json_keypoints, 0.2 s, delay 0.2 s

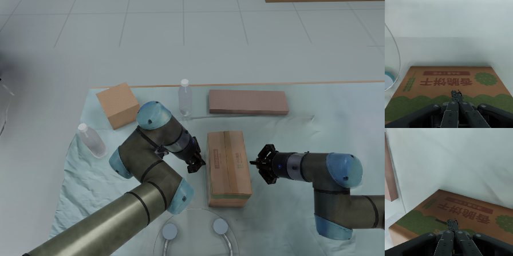R 548 -213 149, 43 42 -80, -88 0 -47, 0. L 554 -29 148, 0 -42 -91, 100 0 0, 0. Camera 221 10 887, 54 -1 -84, -3 -100 0
{"right": {"points": [496.2, -263.1, 244.7, 556.6, -212.7, 153.5, 538.8, -212.7, 144.0]}, "left": {"points": [553.9, 21.2, 257.1, 563.9, -29.4, 148.3, 543.9, -29.4, 148.3]}}

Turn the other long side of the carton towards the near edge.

{"right": {"points": [493.9, -242.9, 236.7, 553.9, -192.4, 145.3, 536.3, -192.5, 135.9]}, "left": {"points": [551.2, 0.8, 251.6, 561.1, -49.6, 142.6, 541.1, -49.6, 142.7]}}
